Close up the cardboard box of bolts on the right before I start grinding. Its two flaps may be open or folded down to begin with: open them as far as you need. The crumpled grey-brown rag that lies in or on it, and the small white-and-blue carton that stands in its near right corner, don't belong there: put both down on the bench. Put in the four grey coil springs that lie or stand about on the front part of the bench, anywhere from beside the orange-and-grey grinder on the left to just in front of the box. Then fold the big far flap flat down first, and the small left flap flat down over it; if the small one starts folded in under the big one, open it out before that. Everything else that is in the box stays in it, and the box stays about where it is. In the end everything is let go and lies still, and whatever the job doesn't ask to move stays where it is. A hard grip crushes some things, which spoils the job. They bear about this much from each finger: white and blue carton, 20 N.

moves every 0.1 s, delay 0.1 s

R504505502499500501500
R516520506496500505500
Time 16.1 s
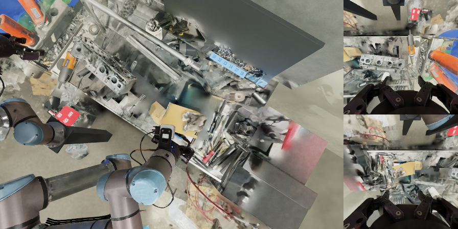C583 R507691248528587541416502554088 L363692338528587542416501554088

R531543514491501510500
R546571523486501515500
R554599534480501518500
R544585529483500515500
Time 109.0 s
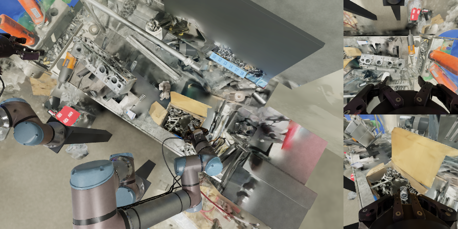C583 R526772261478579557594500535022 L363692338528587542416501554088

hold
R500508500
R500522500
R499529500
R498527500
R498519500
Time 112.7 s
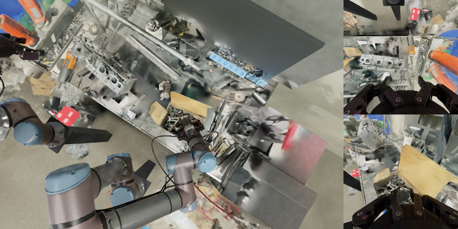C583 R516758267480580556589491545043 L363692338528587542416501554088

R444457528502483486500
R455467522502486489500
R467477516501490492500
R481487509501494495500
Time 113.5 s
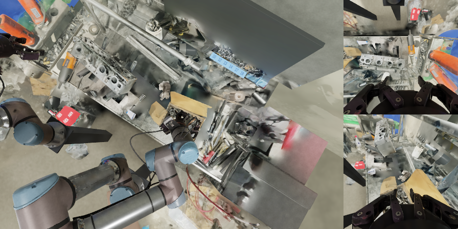C583 R501746275482582555578478559043 L363692338528587542416501554088

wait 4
R500502501500499500500
R499506503501496497500
R497513507501490492500
R493520513502483486500
R489529518502476481500
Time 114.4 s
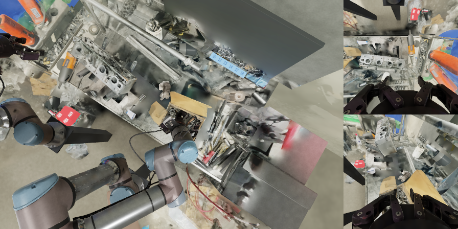C583 R501746276483582554575475561043 L363692338528587542416501554088

R484536523503469475500
R479541527504463470500
R474545530504458466500
R468547532505454463500
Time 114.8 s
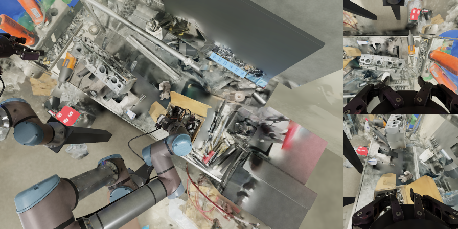C583 R498754281487584553552461576043 L363692338528587542416501554088

R461547532505451460500
R455546532506449458500
R449543530507447457500
R445539527507447456500
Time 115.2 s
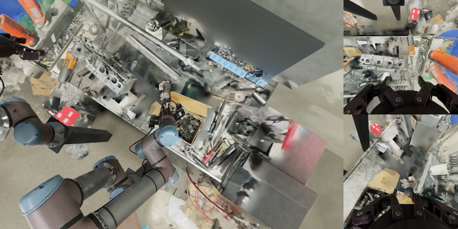C583 R490765289493585552503448585043 L363692338528587542416501554088

R441535523507447456500
R439529519507449457500
R438524514507452458500
R440519510507455461500
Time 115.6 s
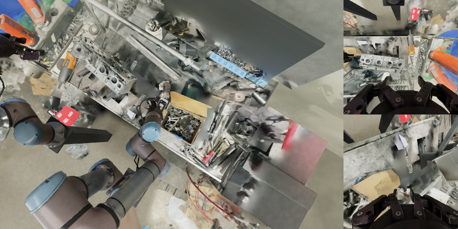C583 R476774295501583556449452571043 L363692338528587542416501554088

R443514505507459464500
R448510502506464468500
R454507499506470472500
R462505498505476477500
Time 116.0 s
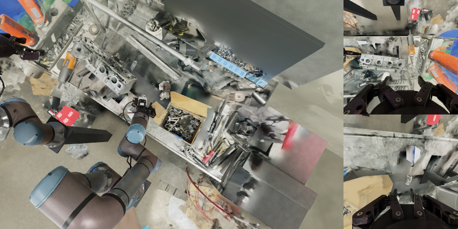C583 R463777297505578562416470545043 L363692338528587542416501554088

R472503497503483484500
R482502497502489490500
R489502498501493494500
R494502498500496497500
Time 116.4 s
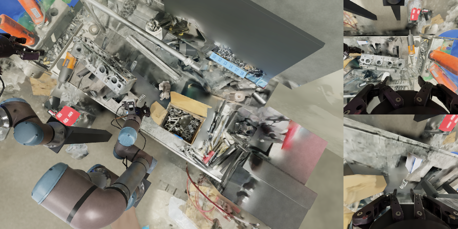C583 R456778297506575566406482529043 L363692338528587542416501554088

R497502498
R498501498
R499501499
hold
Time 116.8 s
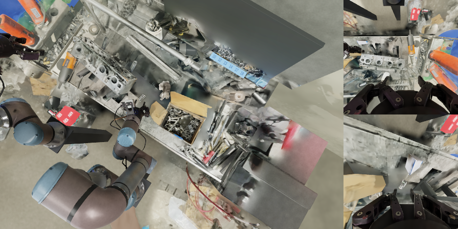C583 R455778297506575566405484527043 L363692338528587542416501554088

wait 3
R502506507
R504521523
R506539537
R505545541
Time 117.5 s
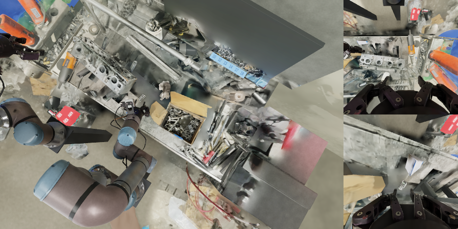C583 R455780298506575566405484527043 L363692338528587542416501554088

R504537532
R502526521
R501515512
R501507506
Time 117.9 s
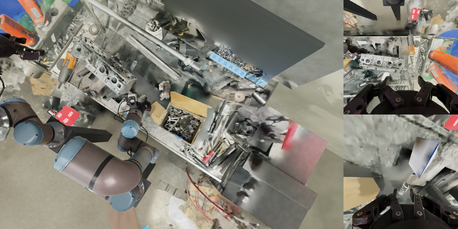C583 R456789306506575566405484527043 L363692338528587542416501554088

R501503504
R501502502
R500501501
hold
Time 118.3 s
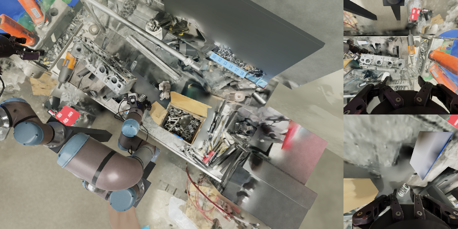C583 R456791307506575566405484527043 L363692338528587542416501554088

hold
hold
hold
R500499500500500500460
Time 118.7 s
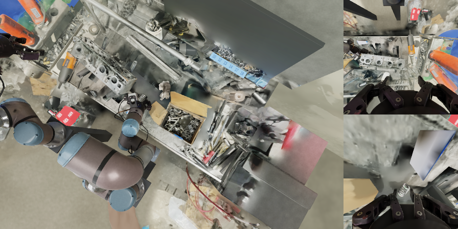C583 R456791308506575566405484527043 L363692338528587542416501554088

R500499500500500500460
R500499500500500500460
hold
R500500500500500500466
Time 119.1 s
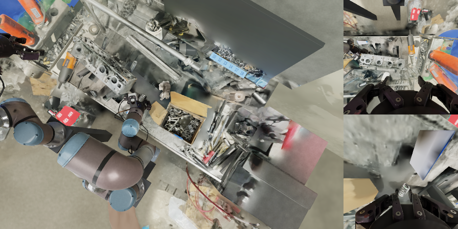C583 R456791308506575566405484527028 L363692338528587542416501554088

R500500500500500500478
R500500500500500500478
R500500500500500500478
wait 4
R501481488
R502462476500501500490
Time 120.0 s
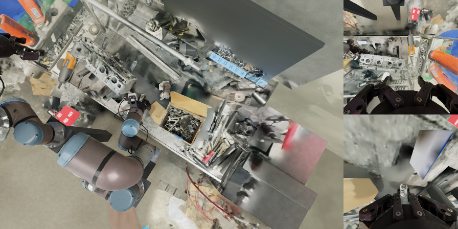C583 R456790308506575566405484527022 L363692338528587542416501554088

R512450461497508499490
R521444450495514499490
R530444442493520498490
R536446437492523498490
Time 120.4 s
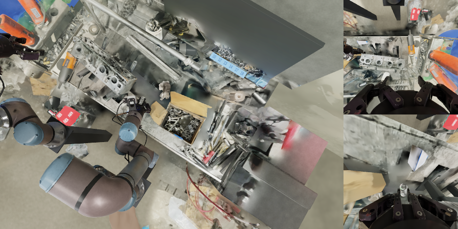C583 R458780300510576564406485532022 L363692338528587542416501554088

R540447434491525497490
R531461449493519498490
R532461448492520498490
R522473463494514499490
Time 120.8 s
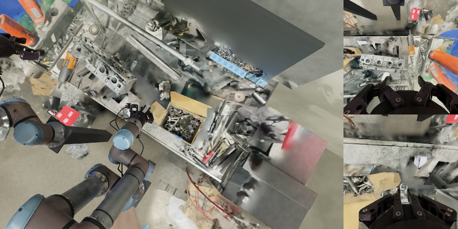C583 R467767286523580556414490550022 L363692338528587542416501554088

R515481474496510499490
R510488485498506499490
R505494492499503500490
R503497497
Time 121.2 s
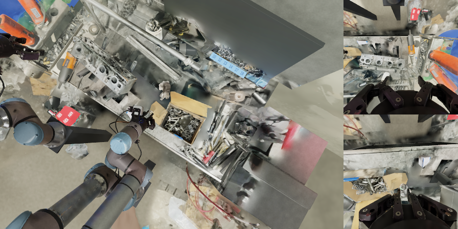C583 R471762278528582550419493558022 L363692338528587542416501554088

R502498499
hold
hold
hold
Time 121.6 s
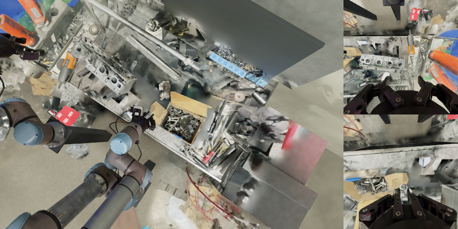C583 R472761278529582550419493559022 L363692338528587542416501554088

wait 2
R504503499499502500490
R518507495496509501490
R538513488492519502490
R560519479487531502490
R579523468483542502490
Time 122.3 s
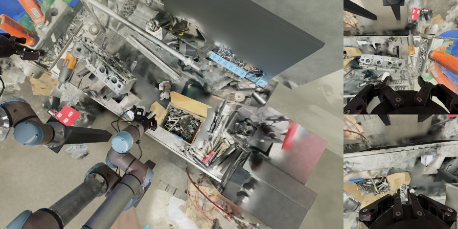C583 R476763277531584545424494564022 L363692338528587542416501554088

R593525458480550500490
R600524449478555497490
R601520443477556494490
R596516442478553491490
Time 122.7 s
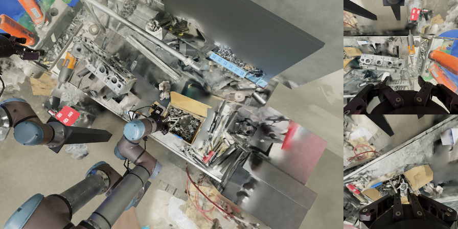C583 R497768268543589517454505589022 L363692338528587542416501554088

R586510444479548489490
R571506452482540489490
R553503463486529491490
R534501476491519493490
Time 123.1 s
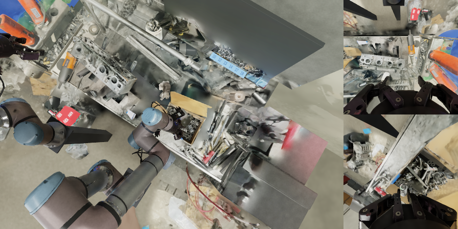C583 R518772255549585482494524597022 L363692338528587542416501554088

R519500486495510496490
R510500492497505498490
R504500496
R502500498
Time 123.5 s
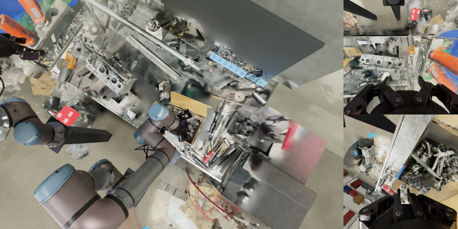C583 R525772250550582471507529595022 L363692338528587542416501554088

hold
hold
hold
hold
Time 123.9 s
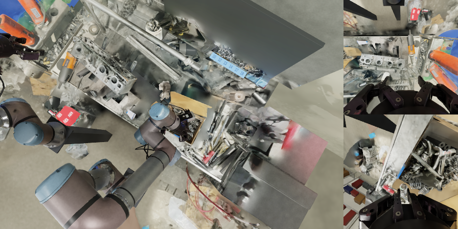C583 R525772250550581470507530595022 L363692338528587542416501554088

hold
R500510500
R500529500
R500539500
R499535499
R499525499
R499515499
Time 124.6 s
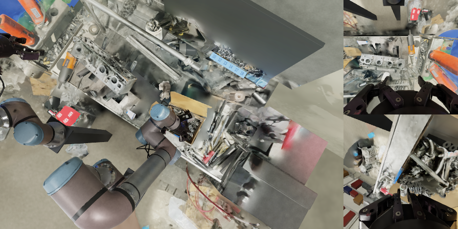C583 R525779250550581470508530595022 L363692338528587542416501554088

R499508499
R499504500
R499502500
hold
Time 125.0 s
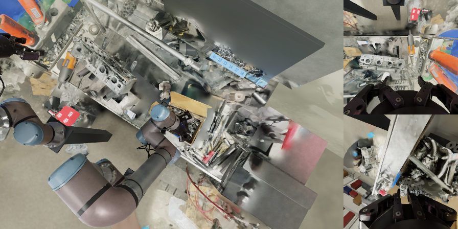C583 R525782250550581470507530595022 L363692338528587542416501554088

hold
hold
hold
R500499500500500500521
R500499500500500500521
